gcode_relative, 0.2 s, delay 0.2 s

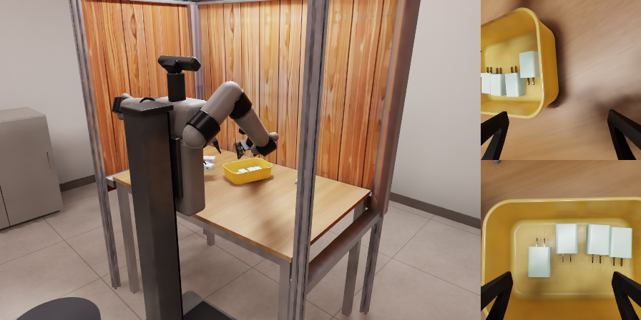R 511 119 124, 19 48 -86, 93 -37 0, 89. L 397 248 117, 23 -56 -80, -80 37 -48, 89. Camera -803 -944 719, 72 60 -34, 64 -77 0

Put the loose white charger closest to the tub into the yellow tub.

T1 G91 G1 X-0.3 Y-0.1 Z-1.2 A0.0 B0.0 C0.0 S89.7
T2 G91 G1 X0.2 Y0.3 Z0.0 A0.0 B0.0 C0.0 S90.0
